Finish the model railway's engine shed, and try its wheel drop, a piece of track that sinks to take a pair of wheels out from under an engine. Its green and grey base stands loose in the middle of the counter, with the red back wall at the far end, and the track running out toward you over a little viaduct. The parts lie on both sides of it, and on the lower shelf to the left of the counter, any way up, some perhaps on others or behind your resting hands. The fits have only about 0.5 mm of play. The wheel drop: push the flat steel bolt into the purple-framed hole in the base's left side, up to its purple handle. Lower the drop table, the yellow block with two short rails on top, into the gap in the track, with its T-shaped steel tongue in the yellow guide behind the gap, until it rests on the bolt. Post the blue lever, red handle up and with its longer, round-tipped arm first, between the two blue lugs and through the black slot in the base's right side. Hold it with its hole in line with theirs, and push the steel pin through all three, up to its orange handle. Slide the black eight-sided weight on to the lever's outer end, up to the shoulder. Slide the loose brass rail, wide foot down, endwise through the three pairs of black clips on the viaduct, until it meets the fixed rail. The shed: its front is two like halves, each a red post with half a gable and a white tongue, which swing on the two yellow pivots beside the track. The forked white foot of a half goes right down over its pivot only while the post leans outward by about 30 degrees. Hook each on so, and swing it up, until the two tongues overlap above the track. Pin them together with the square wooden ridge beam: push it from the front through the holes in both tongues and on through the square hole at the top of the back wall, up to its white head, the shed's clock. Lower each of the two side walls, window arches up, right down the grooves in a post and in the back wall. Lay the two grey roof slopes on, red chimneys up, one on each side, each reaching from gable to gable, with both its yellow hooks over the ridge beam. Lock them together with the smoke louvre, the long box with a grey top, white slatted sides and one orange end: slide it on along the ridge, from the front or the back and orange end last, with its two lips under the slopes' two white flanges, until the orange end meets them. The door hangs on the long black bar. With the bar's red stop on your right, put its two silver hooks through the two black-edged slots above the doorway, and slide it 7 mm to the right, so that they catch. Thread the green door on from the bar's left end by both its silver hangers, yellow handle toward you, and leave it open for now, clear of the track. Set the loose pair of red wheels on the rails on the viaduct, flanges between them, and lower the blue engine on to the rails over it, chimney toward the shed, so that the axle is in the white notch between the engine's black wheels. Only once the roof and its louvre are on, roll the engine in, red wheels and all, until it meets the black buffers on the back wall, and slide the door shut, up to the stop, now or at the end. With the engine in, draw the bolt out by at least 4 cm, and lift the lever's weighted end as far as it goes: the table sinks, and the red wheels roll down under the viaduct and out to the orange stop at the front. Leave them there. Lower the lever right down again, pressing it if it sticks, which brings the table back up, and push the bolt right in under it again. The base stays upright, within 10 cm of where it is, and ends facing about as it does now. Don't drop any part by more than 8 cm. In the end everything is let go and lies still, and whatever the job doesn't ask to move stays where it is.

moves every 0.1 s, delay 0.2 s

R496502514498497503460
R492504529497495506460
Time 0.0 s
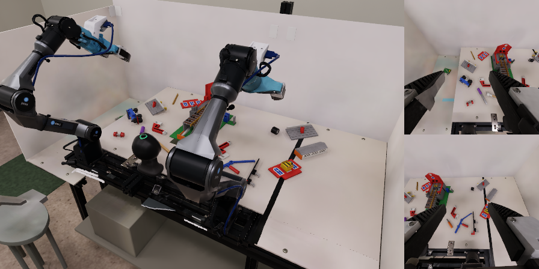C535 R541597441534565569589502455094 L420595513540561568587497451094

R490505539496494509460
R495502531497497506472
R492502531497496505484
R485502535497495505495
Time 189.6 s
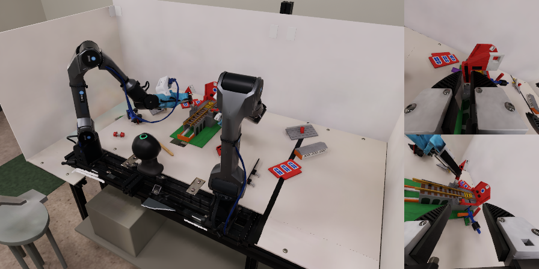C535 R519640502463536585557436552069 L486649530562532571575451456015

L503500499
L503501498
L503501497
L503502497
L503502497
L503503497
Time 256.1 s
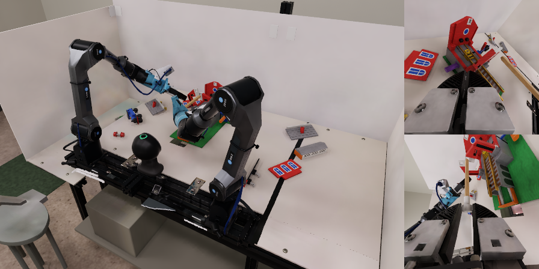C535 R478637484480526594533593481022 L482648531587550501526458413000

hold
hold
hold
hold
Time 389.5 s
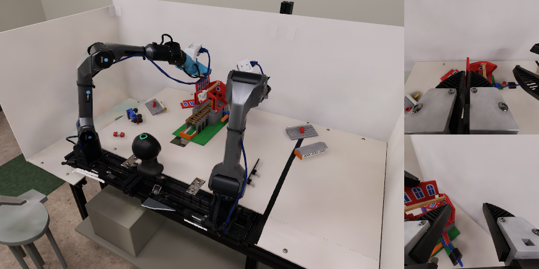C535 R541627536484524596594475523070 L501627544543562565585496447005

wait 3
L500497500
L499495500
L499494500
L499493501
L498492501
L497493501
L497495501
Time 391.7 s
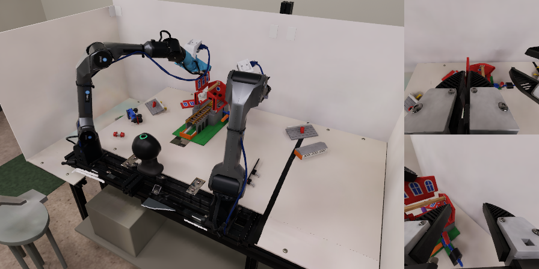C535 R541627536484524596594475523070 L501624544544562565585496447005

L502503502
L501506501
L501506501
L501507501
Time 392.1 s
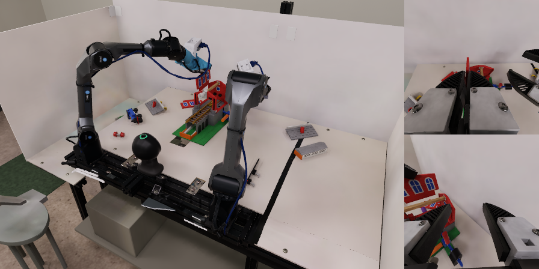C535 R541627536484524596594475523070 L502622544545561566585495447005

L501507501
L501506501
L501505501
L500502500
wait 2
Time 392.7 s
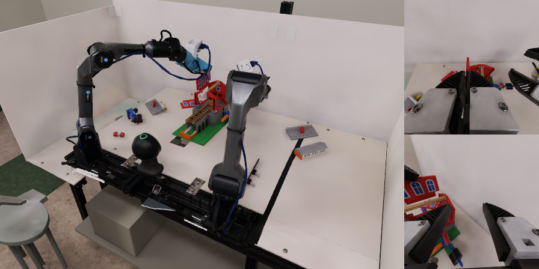C535 R541627536484524596594475523070 L502624544544562565585496447005

hold
L499503500
L499505500500500502496
L499506500
L500506500
L499506501
L499506501
L499505500
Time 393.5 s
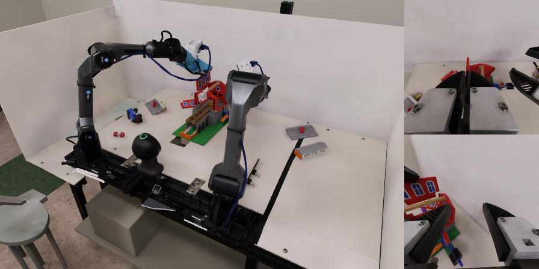C535 R541627536484524596594475523070 L502625544544562565585496447005

L500505500
L500504500
L501504499
L501503499
L501503499
L502503499
L502503498
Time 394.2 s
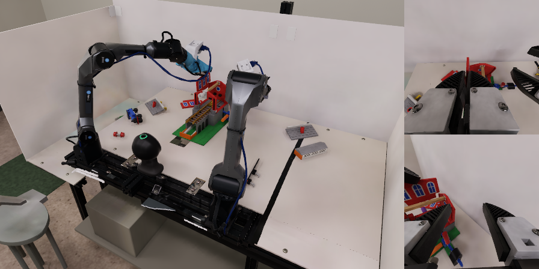C535 R541627536484524596594475523070 L502625545543562565585497447005

L502502497
L503501497
L502501498
L501501499
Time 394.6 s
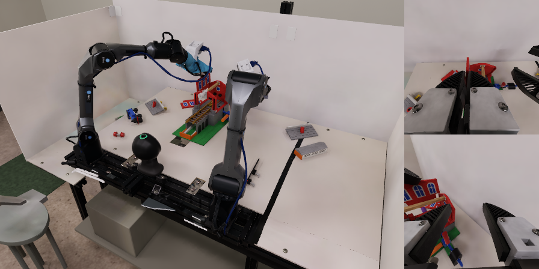C535 R541627536484524596594475523070 L502626545543563565585497447005

L500501499
L499502499
L499502499
L498503499
L498502499
L498501498
L498500498
L498500498
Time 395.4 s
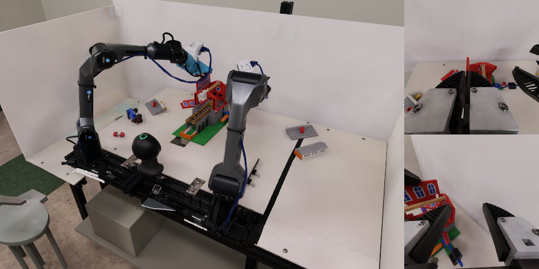C535 R541627536484524596594475523070 L502627545542563565585497447005

L498499498
L499498498
L499498499
L499498499
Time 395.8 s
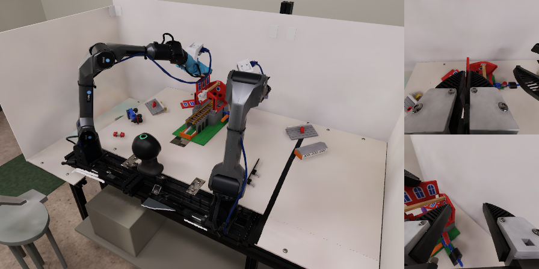C535 R541627536484524596594475523070 L502627545542563565585498447005

L500498499
L500498500
L500498500
L501498500
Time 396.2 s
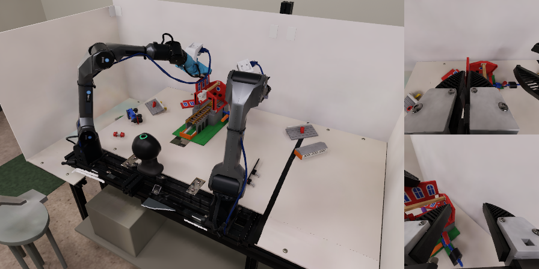C535 R541627536484524596594475523070 L501628544542563565585497447005

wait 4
L500496500
L499494500500500499496
L499493500
L499492501
L499492501
L498493501499500499496
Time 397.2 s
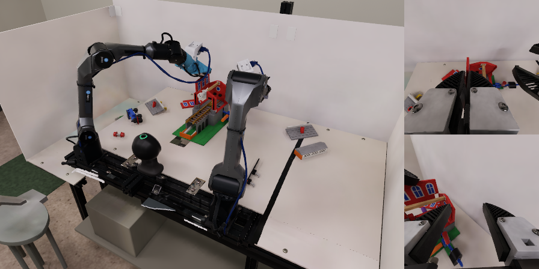C535 R541627536484524596594475523070 L501626544543562565585497447005

L497496501
L497499501
L498500501
L498501502
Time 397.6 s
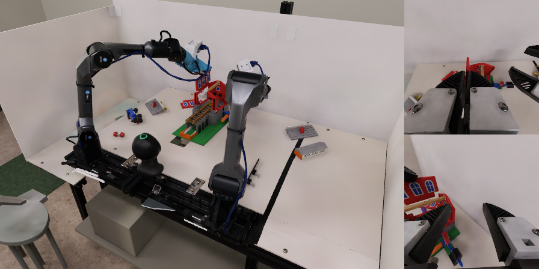C535 R541627536484524596594475523070 L502624544544562565584497446005

L498501502
L498501501
hold
hold
hold
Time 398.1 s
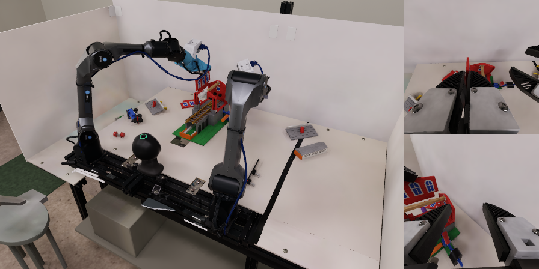C535 R541627536484524596594475523070 L501624544544562565584496446005

hold
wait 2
L502500502
L504500503
L503501502
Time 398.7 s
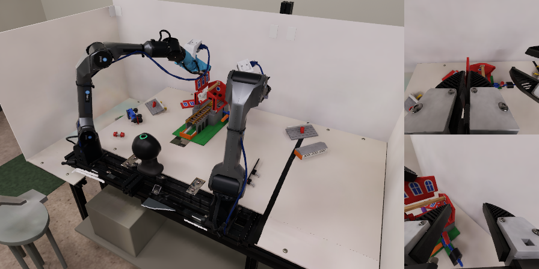C535 R541627536484524596594475523070 L501624544544562565584496446005

L502504501
L502508501
L502508501
L501508501
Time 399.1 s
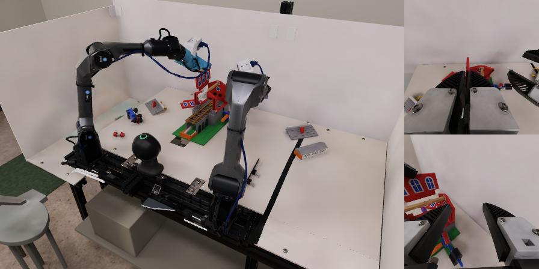C535 R541627536484524596594475523070 L502622545545561565584495447005

L501506500
L501504500
L500502500
hold
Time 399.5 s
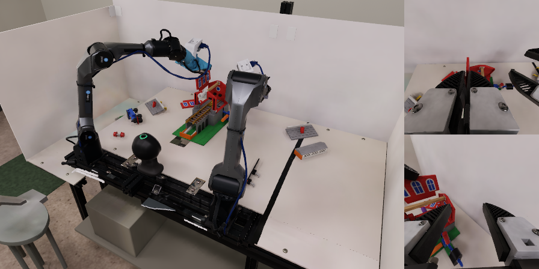C535 R541627536484524596594475523070 L502623545544562565584496447005

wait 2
L499502500
L499505500
L499506500
L500507500
L501505499
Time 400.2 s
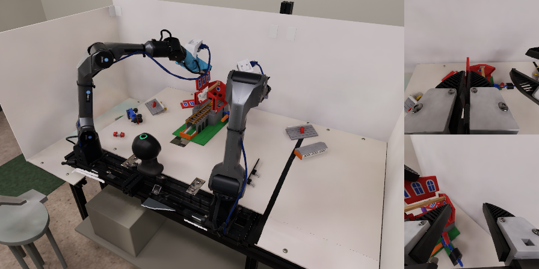C535 R541627536484524596594475523070 L502624545544562565584496447005

L502503499
L503502499
L503501499
L503501499
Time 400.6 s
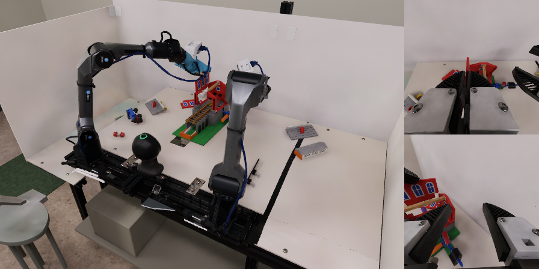C535 R541627536484524596594475523070 L501626545543563565585496447005

L504501499
L504501498
L505501498
L505501497
L506501497
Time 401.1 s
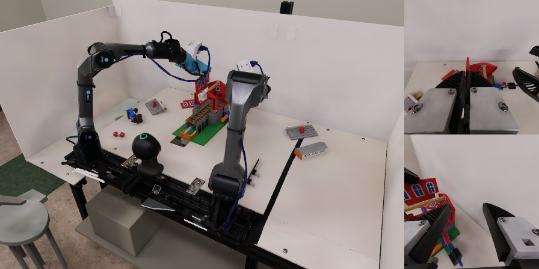C535 R541627536484524596594475523070 L501626545543563565585496448005

L506501496
L507501496
L505501497
L504501497
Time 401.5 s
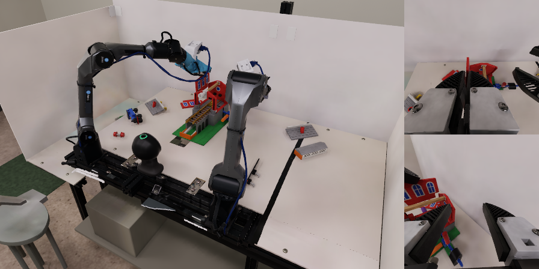C535 R541627536484524596594475523070 L501626545543562565585497448005

L504502497
L503503498
L502503498
L502504497
L501504497
L500504497
L500504497
L500504497
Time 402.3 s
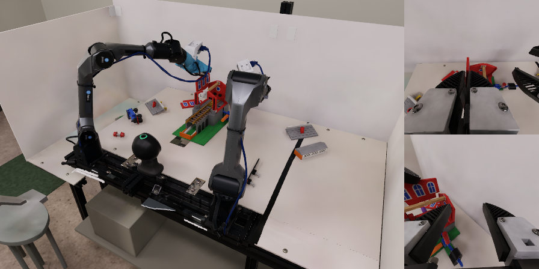C535 R541627536484524596594475523070 L501626545543562566585497447005

L500504497
L500504497
L500504497
L500503498
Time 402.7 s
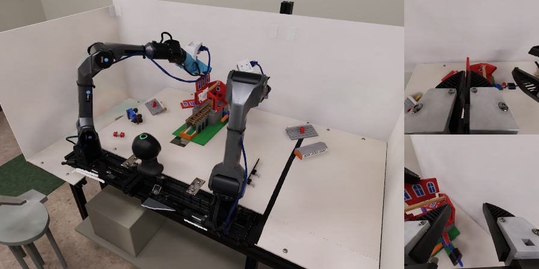C535 R541627536484524596594475523070 L501626545544562566585497447005

L500503498
L500503498
L500503498
L500503499
L500503499
L500502499
L500502499
L500502499
L500502499
L500502499
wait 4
L500499500
L499497501500500499496
L498495502
L498493503
L498492504
L497490505
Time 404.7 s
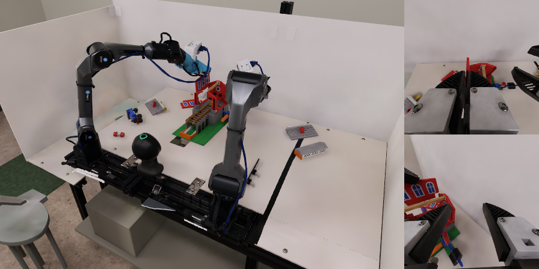C535 R541627536484524596594475523070 L501626545544561565584496446005

L498490505
L498490505
L498490505
L497490505
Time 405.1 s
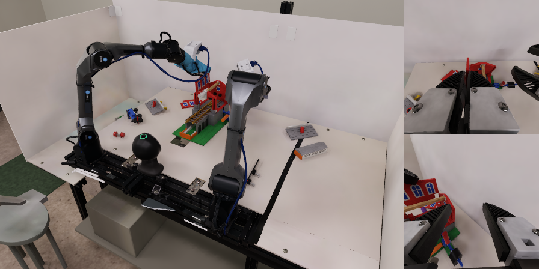C535 R541627536484524596594475523070 L501626544545562564584496446005

L497490505
L498490505
L498491504
L499492504
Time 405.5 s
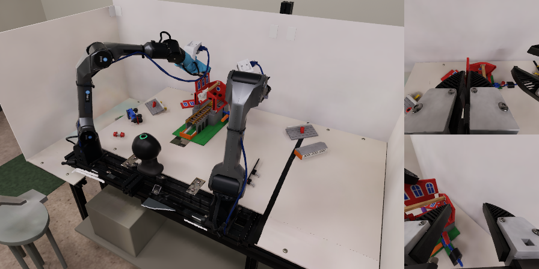C535 R541627536484524596594475523070 L501626545544563564584495446005

L500493503
L501493502
L501494501
L501495501
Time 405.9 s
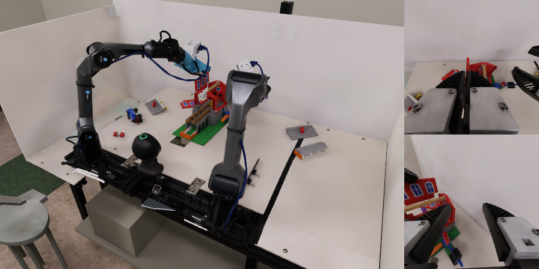C535 R541627536484524596594475523070 L501625545544563564585495447005

L501496501
L501497501
L501497501
L501498500
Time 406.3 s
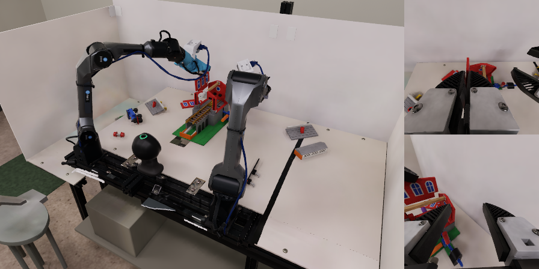C535 R541627536484524596594475523070 L501625545544562565585495447005

hold
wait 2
L503501499502500501496
L505503498503500502496
L504505498
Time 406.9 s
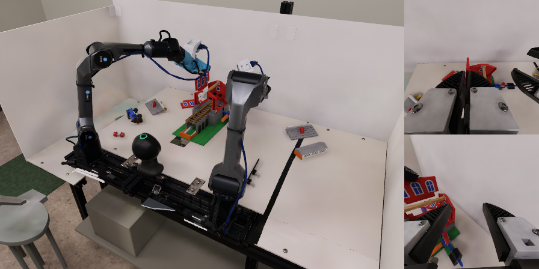C535 R541627536484524596594475523070 L501624545544562565585496447005

L504508496
L503511497
L503513497
L503513496
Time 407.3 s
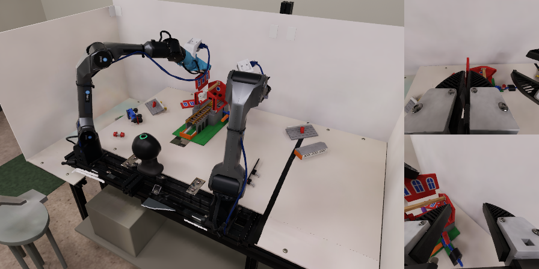C535 R541627536484524596594475523070 L501623546544559567585498447005

L503513496
L504514495498500502496
L504514495498500502496
L504514495498500502496
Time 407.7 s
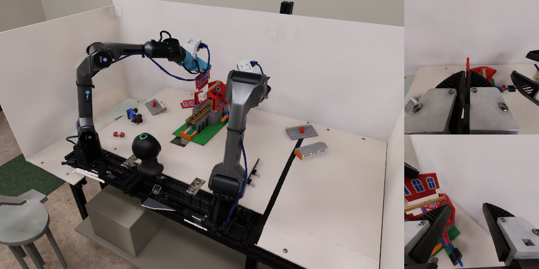C535 R541627536484524596594475523070 L501622546544559568585498447005

L504513496498500502496
L504513496498500503496
L504512496
L504511496
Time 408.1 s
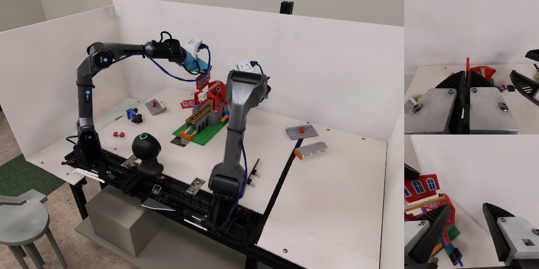C535 R541627536484524596594475523070 L502623545544559568585497447005

L503510496
L502511496
L501511496
L500512497
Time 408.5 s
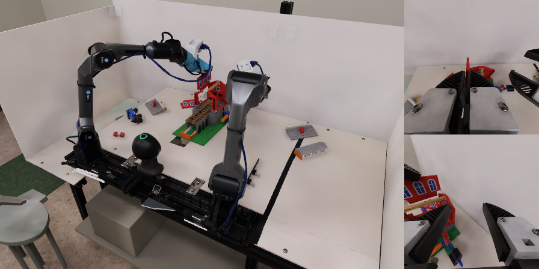C535 R541627536484524596594475523070 L503623545544559567585497447005

L499512498
L498513499
L498512499
L497511498
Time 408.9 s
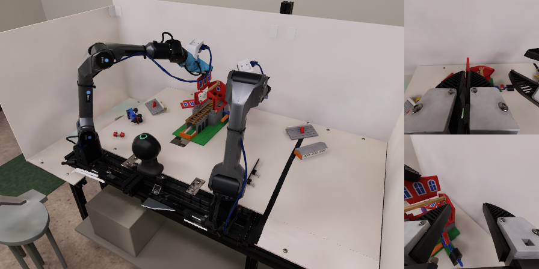C535 R541627536484524596594475523070 L503624545544559567585498447005

L497511498
L496511498
L496509498
L497508499
L498506499
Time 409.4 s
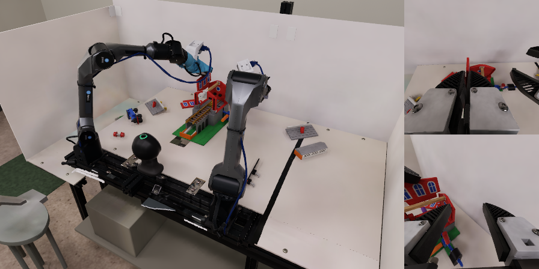C535 R541627536484524596594475523070 L503625545544560567585498447005

L498505499
L498505499
L498504499
L499503499
L499502499
